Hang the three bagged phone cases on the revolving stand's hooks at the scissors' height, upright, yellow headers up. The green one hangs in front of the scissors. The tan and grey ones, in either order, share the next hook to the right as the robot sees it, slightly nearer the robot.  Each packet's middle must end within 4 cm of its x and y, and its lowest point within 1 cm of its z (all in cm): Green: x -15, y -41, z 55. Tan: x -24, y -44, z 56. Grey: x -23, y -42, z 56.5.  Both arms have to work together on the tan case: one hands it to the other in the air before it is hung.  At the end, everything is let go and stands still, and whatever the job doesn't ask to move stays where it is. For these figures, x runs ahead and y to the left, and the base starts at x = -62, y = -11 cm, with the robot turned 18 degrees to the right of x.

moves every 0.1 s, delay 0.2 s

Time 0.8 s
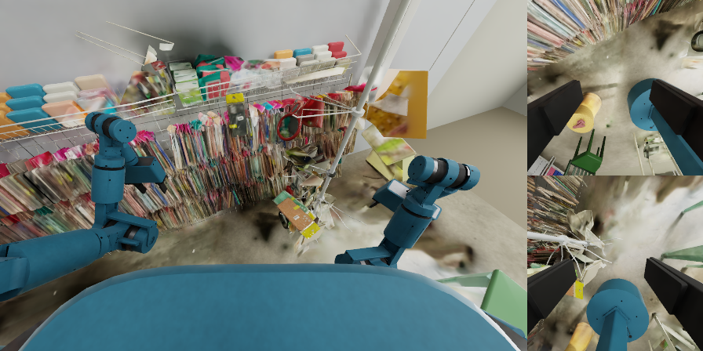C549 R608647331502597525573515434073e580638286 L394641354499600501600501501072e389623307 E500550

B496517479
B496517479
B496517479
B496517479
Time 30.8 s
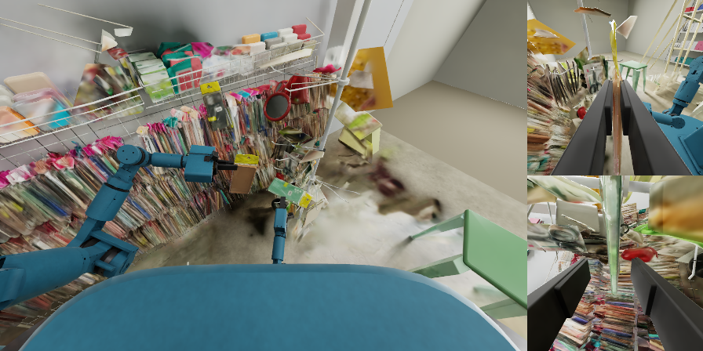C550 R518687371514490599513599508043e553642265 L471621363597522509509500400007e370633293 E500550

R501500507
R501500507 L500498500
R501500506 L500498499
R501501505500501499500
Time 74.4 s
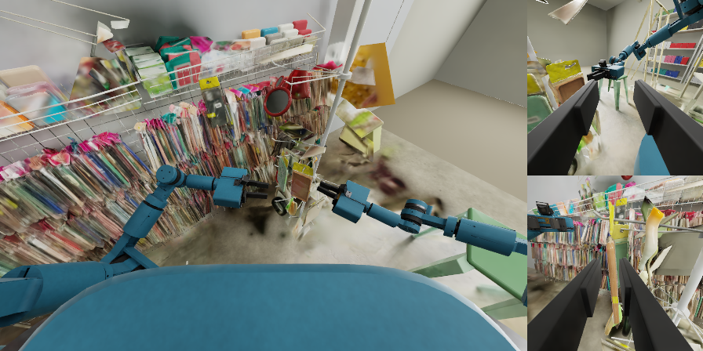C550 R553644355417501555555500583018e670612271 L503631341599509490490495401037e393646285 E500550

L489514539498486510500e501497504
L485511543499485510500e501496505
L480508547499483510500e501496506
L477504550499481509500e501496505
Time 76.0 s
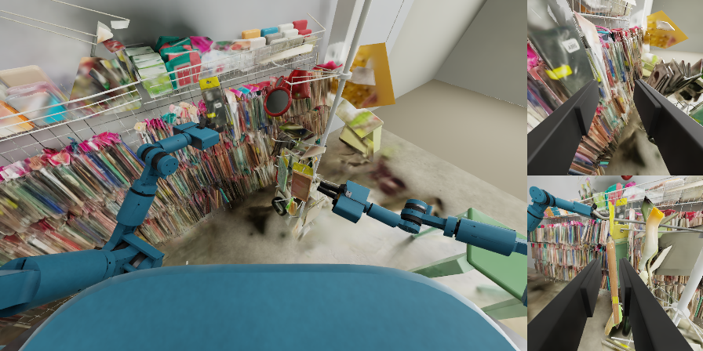C550 R553644355417501555555500583018e670612271 L449611414544525586589502454037e395641293 E500550

L476471507506490497500e501498502
L481476505505492497500e501498502
L488482503504495498500e500498501
L493490501502498499500e500499501
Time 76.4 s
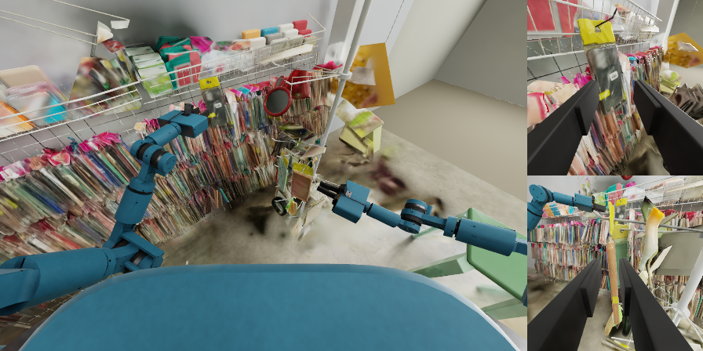C550 R553644355417501555555500583018e670612271 L438598417530514594595501469037e395640294 E500550

L497496500e500500500
hold
hold
hold
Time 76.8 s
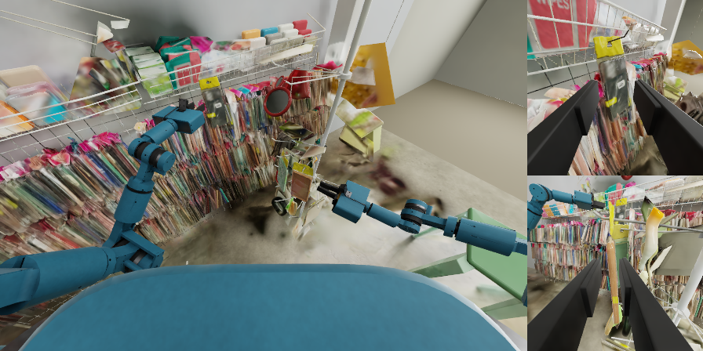C550 R553644355417501555555500583018e670612271 L436596418529512595596501471037e395639295 E500550

hold
R497498498500499500500 L500500506499501500500
R495497495500498500500 L499500512498503500500
R494496493500497500500 L497498514498504500500
R494495493500497500500 L496498514498503499500
R494496494500497500500 L497498513498503499500
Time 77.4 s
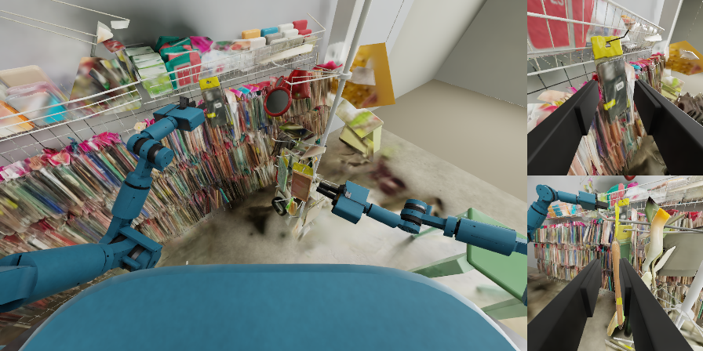C550 R551644353415501553553500585018e670611272 L436595421533514593594499467037e392636298 E500550

R493496493500497500507 L498498513499503500500
R493495493500497500507 L498499514499503500500
R493495493500496500500 L499500514498503500500
R493495493500496500500 L498499513498502500500
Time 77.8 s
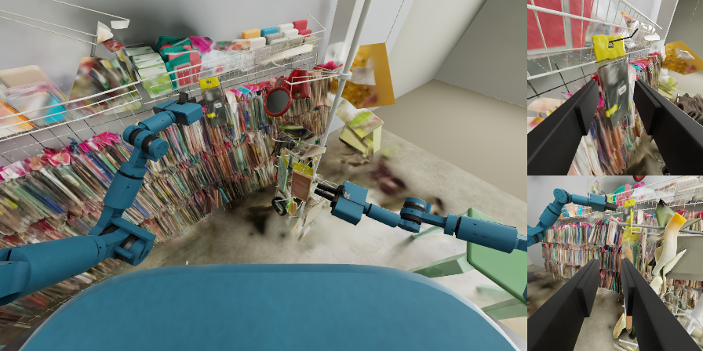C550 R548642350413501549549501587024e671610274 L436595427538516591593497462037e386631303 E500550

R493495492500497500500 L498499513498503500500
R494496493500498500500 L499499511
R494495493500497500500e500491509 L501499510
R492494492500496500500e500489511 L504501510
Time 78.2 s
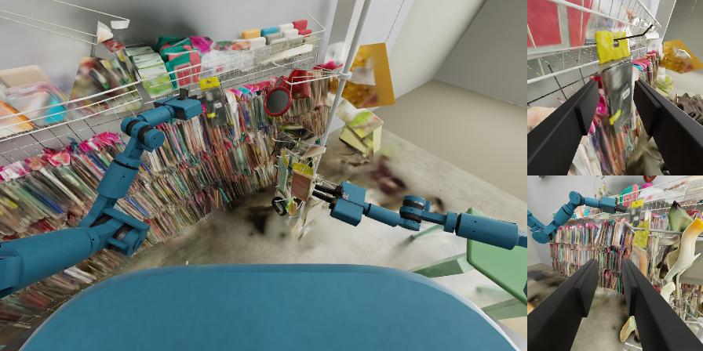C550 R545640347411501545545501589024e671607276 L434595433541518590591495460037e383626307 E500550

R492494492501496499500 L505502510
R491494491501496500500 L505501509
R492495492500497500500 L504501508
R493495492500496500508 L503501508
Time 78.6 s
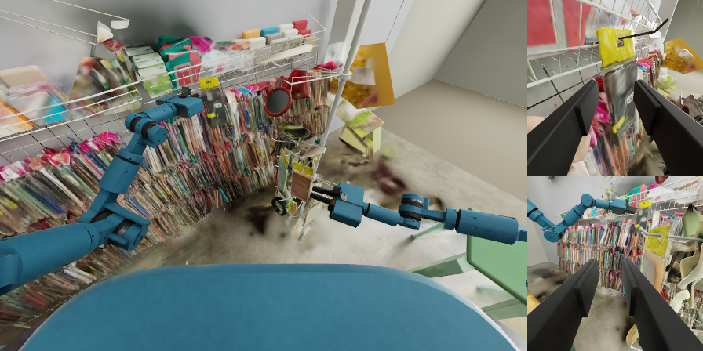C550 R542638343408501540540500592024e670605279 L436596437540518590591496460037e384623309 E500550

R492494491500496500508 L504501508
R491494491500496500500 L504501508
R491494491500496500500 L504501509
R493495493500497500500 L504501507
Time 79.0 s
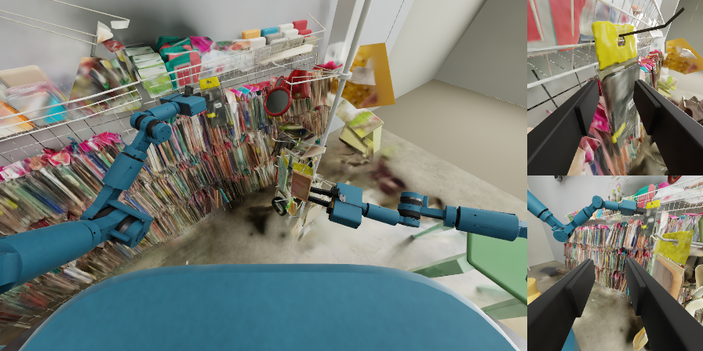C550 R539636339406501534534500594032e670603281 L437596441540518590591496460037e385622311 E500550

R493495492500496500500 L503500502500501499500
R491494491500496500500e497491510 L502500499
R491494492500496500500 L501500499499501499500
R493495492500496500500 L501499499
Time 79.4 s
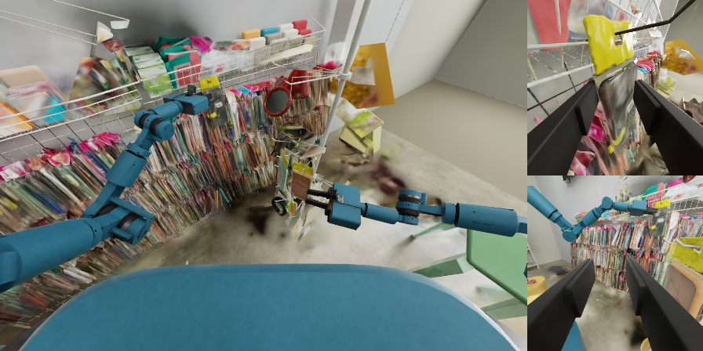C550 R535634336404501529529500596032e669601284 L439597442542517589591494459037e386621312 E500550

R494495493500497500500 L501499499
R495497496
R495497496500498500507 L501500498499501498489
R495496494500497500507 L502500497499502498489
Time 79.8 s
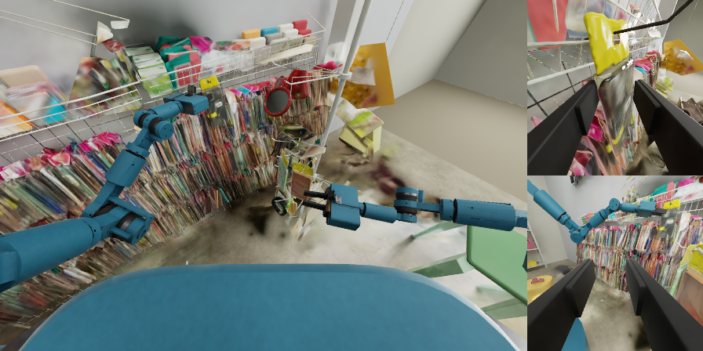C550 R532632333403501525525501597032e668598287 L440597442542518589591493458037e386620312 E500550

R496496495 L501499497499501499495
R496497496500498500500 L501499497
R496497496 L502500497499501499500
R496497496500498500500 L502500498
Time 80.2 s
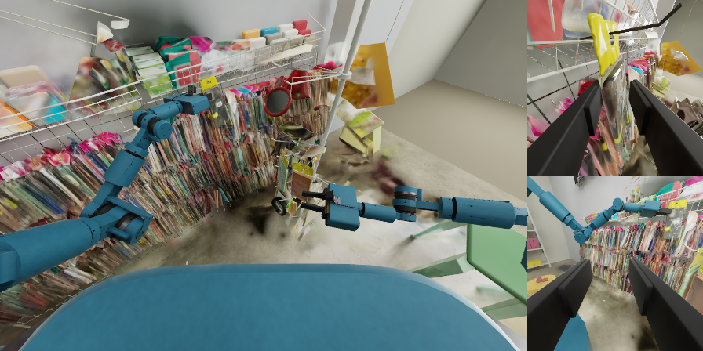C550 R530630331402501521521501598039e668598289 L441596441544518588590491456028e385620312 E500550

R497498496 L501499498500501499500
R498498498
L501500498499501499493
L502500497499501498493
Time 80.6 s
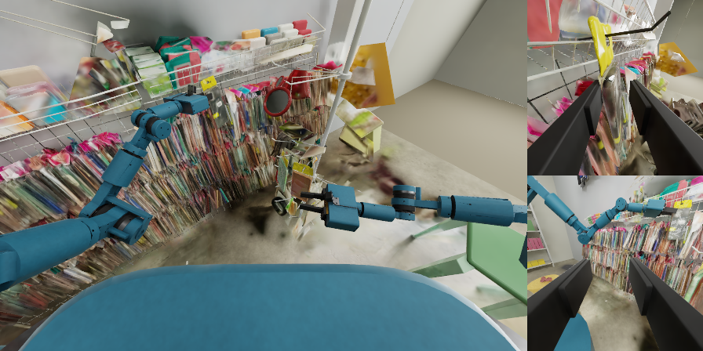C550 R529630329402501519519501598039e667597290 L441596440546518587589489455027e384620312 E500550

L501499497
L502500497499501499500
L502500498
L501500498499501499500
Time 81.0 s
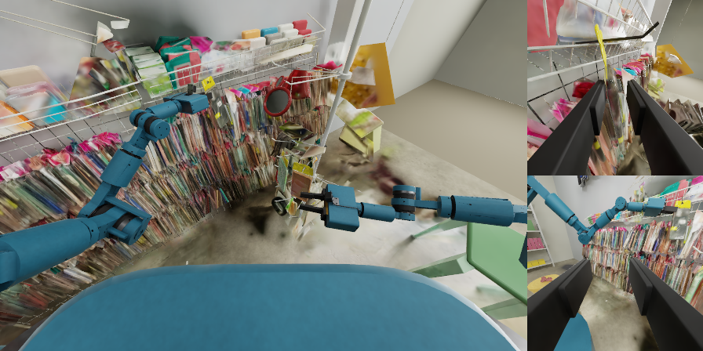C550 R529630329402501519519501598039e667597290 L442595439548517586588487454022e384620312 E500550

L501499498
L500499499500501499500
L501500498500501498494
L501500498499501499494
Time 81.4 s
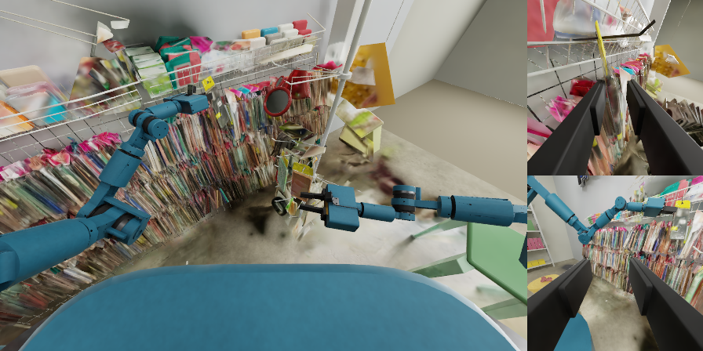C550 R529630329402501519519501598039e667597290 L443595438549518585587485453022e383620311 E500550

L501500498
L501499498
L502500498500501499500
L501499498499501498500
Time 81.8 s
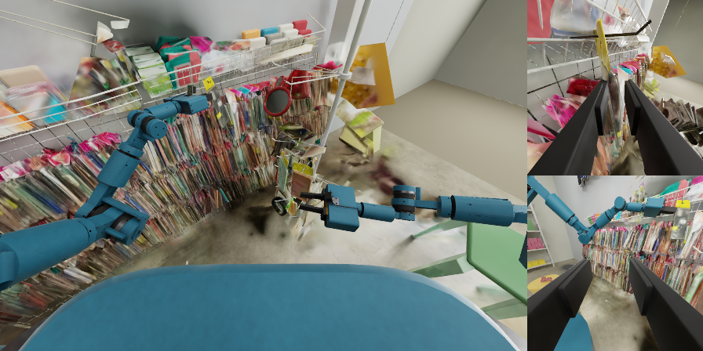C550 R529630329402501519519501598039e667597290 L443595437550518585586484452017e382620311 E500550

L501499498
hold
L500500500500500500484
L500500500500500500484
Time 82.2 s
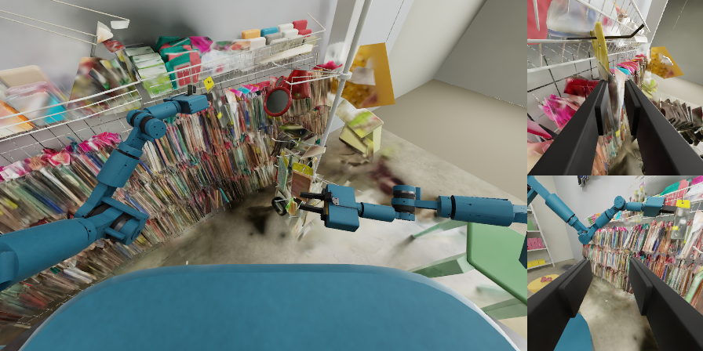C550 R529630329402501519519501598039e667597290 L444594436551517584585482451017e382620311 E500550

hold
hold
hold
hold
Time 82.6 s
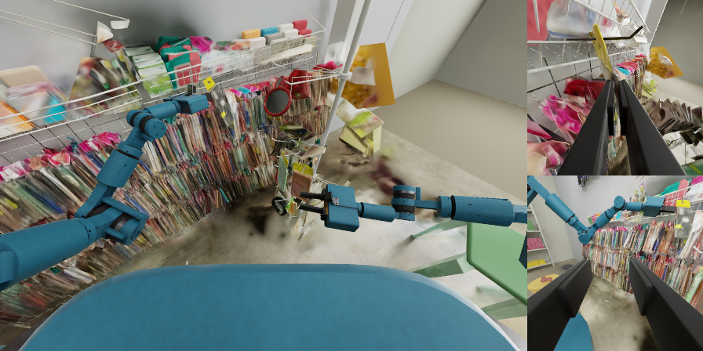C550 R529630329402501519519501598039e667597290 L444594436552517584585482451004e382620311 E500550

hold
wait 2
L496500500500500500514
L492500499500500500509
L493500499
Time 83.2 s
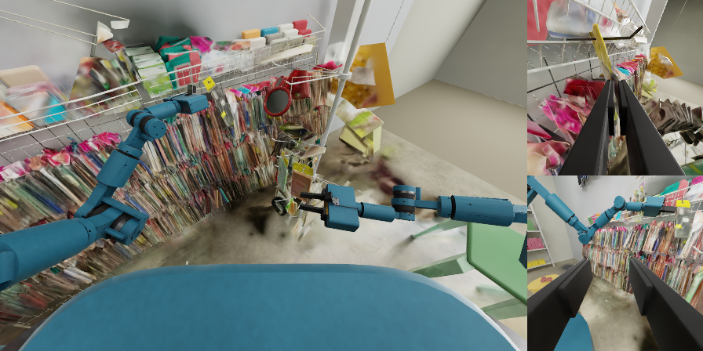C550 R529630329402501519519501598039e667597290 L444595436552517584585482451010e381620311 E500550

L494500500501500501513
L494500499501500501515
L494500499501499502505
L495501499
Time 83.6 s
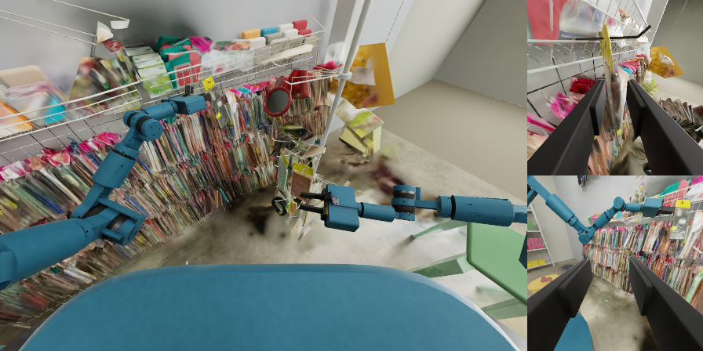C550 R529630329402501519519501598039e667597290 L441595436551517584586483451028e379620310 E500550

L495500499501500501500
L495500500501500502500
L497500500
L497500499501499501511
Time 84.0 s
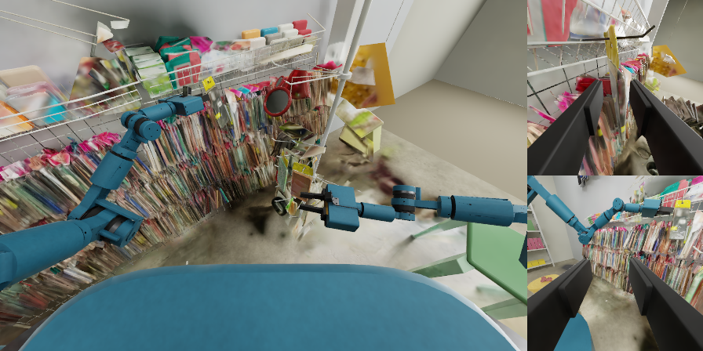C550 R529630329402501519519501598039e667597290 L438595436550517585586485452028e378620310 E500550

L497500499501499502511
L498501499
L497500499501499502500
L497500500
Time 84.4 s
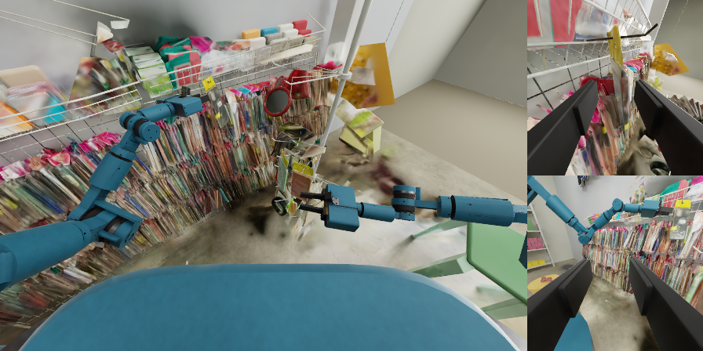C550 R529630329402501519519501598039e667597290 L437595435549518585587487452039e377621309 E500550

L498501500501500501500
L498500499501500502500
L498500499
L498500500501499501500
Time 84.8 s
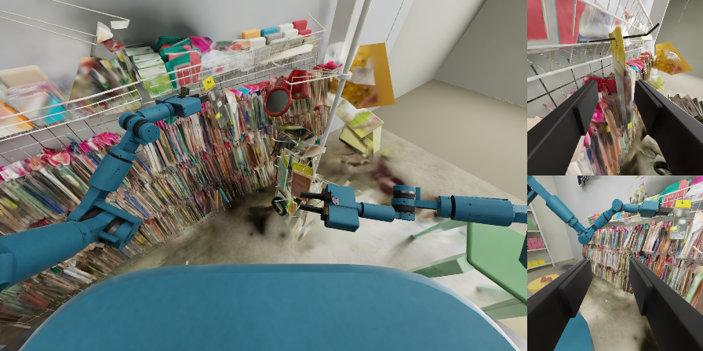C550 R529630329402501519519501598039e667597290 L436595435548518586588490453039e377621309 E500550

L498500500
L498501499501499502500
L497500499
L498500499501500501500
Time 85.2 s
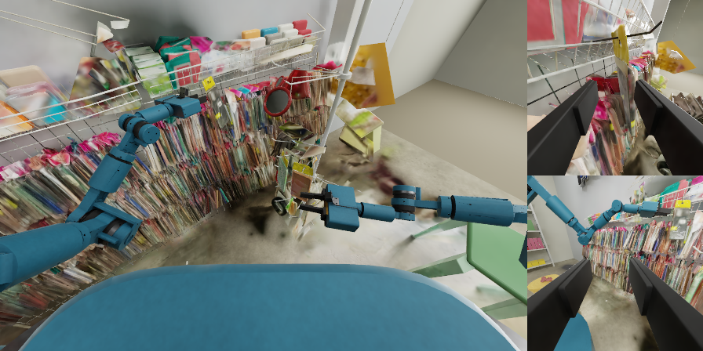C550 R529630329402501519519501598039e667597290 L435596435546518587589494454039e377622308 E500550

L498500500
hold
hold
hold
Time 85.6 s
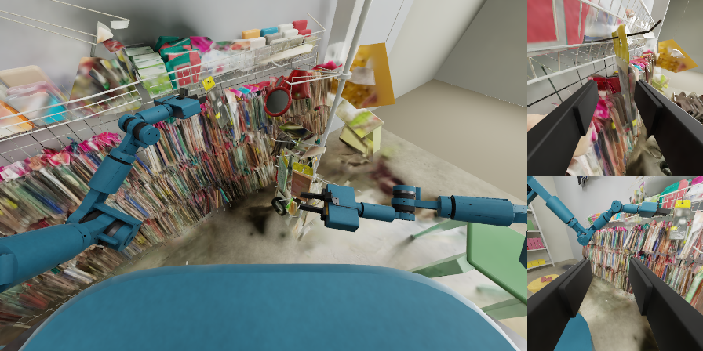C550 R529630329402501519519501598039e667597290 L434596435546517587589494454039e378623307 E500550

hold
L505499499499496497500
L510499498497493494500
L512500497497495494500
L510500500498496495500
L509501502498496496500
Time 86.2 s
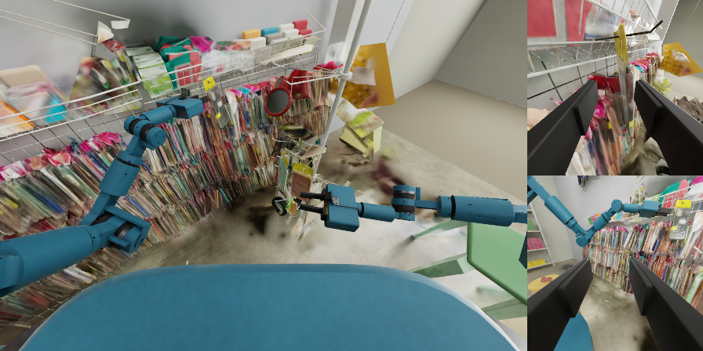C550 R529630329402501519519501598039e667597290 L437596434541517590591488461039e386626307 E500550

L509500502498496496500
L507500502499497497500
L505501503
L503501505
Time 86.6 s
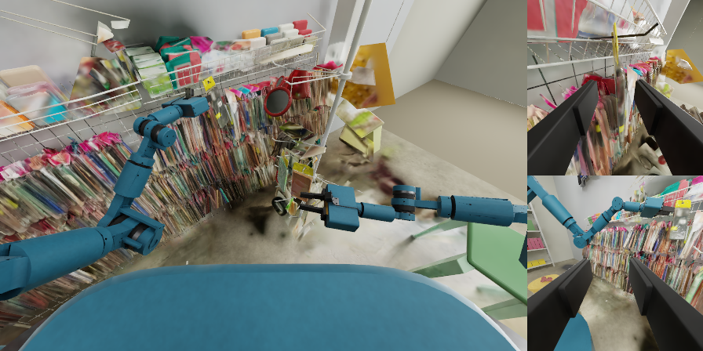C550 R529630329402501519519501598039e667597290 L440596435536517592593482467039e394628307 E500550

L503501505
L503501504
L502500504
L502500503
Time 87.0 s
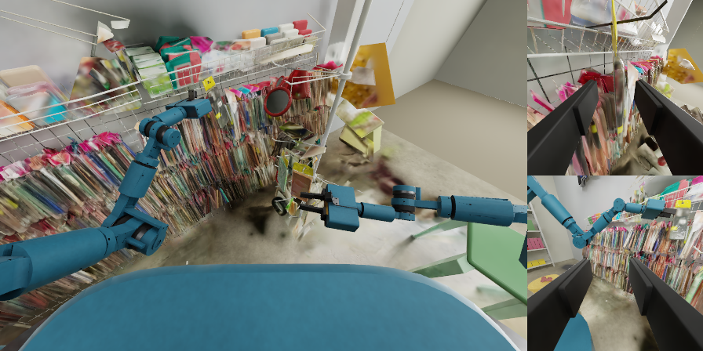C550 R529630329402501519519501598039e667597290 L442599436536518591593482467039e397628307 E500550

L502500503
L501500503
L501500502
L501500502
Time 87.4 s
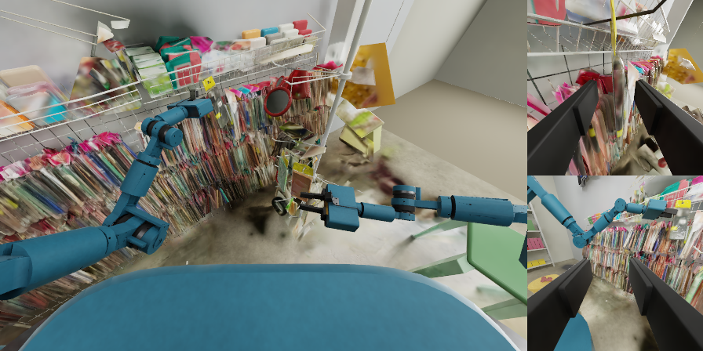C550 R529630329402501519519501598039e667597290 L442599438536518591593482467039e397628308 E500550

L501500502
L501499502
L501499502
L501500502
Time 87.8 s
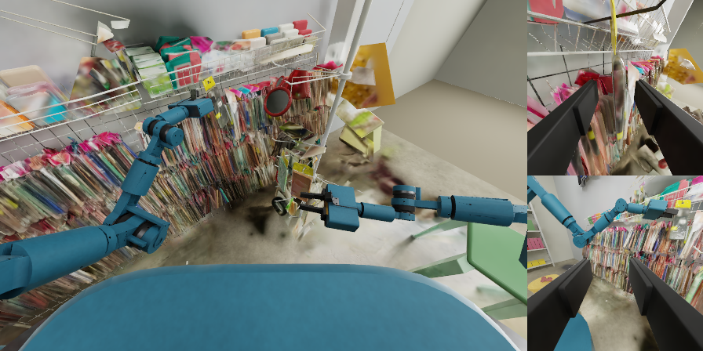C550 R529630329402501519519501598039e667597290 L443599439536518591593481467039e398627308 E500550

L501500503
L501500503
L500499502
L501500502
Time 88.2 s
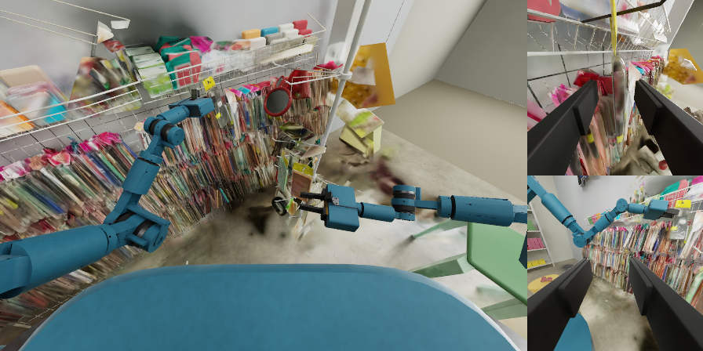C550 R529630329402501519519501598039e667597290 L443599440536518591593481467039e398626309 E500550

L501500502
L501499502
L500499501500500500462
L500500500500500500462
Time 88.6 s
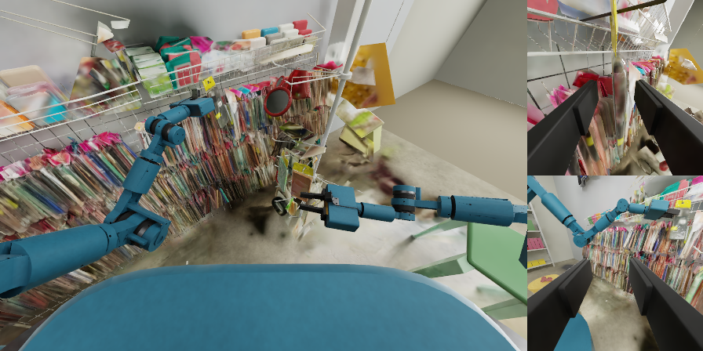C550 R529630329402501519519501598039e667597290 L443599441536518591593482467039e398626309 E500550

L500500500500500500475
L500499500500500500491
L500500500500500500491
L500500500500500500491
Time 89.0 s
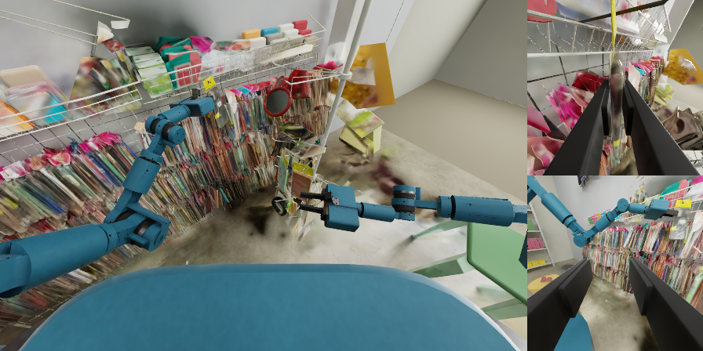C550 R529630329402501519519501598039e667597290 L443599441536518591593482467010e398626309 E500550

hold
hold
hold
hold
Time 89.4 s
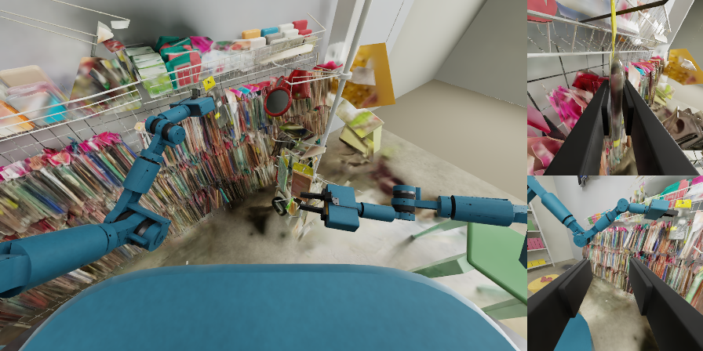C550 R529630329402501519519501598039e667597290 L443599441536518591593481467010e396625309 E500550

L501497497500504500491
L502495494500508500491
L502495491500509500491
L504496489500510500491
L502497493500506501491
L501498493500505501491
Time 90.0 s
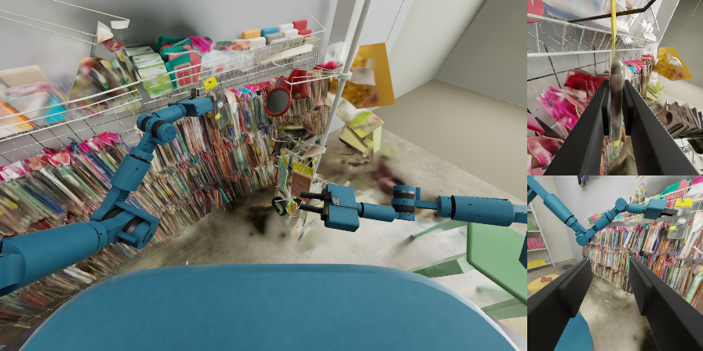C550 R529630329402501519519501598039e667597290 L445598437549518585587480455010e388623310 E500550

L505496489500508500491
L502497493500505500491
L502494495
L505490492
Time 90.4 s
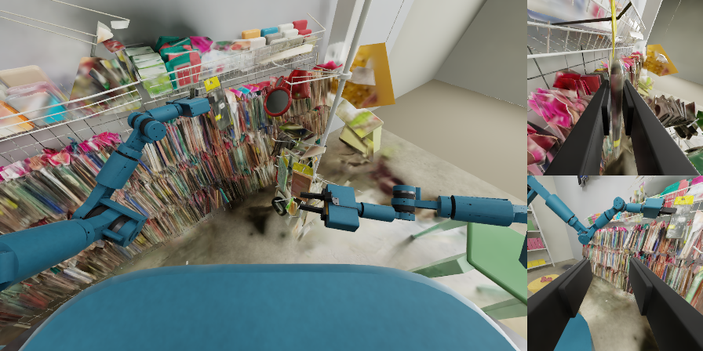C550 R529630329402501519519501598039e667597290 L446597434555518581583481448010e380620311 E500550

L506491492
L506494494
L504496495
L503497495
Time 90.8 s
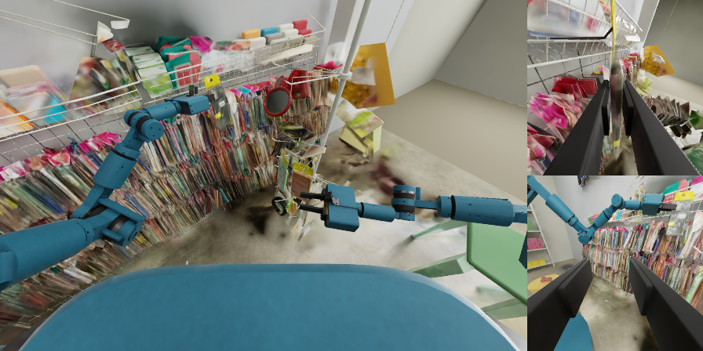C550 R529630329402501519519501598039e667597290 L448592431556518581583481447010e380620311 E500550

L503497495
L503498495
L502498495
L502498497
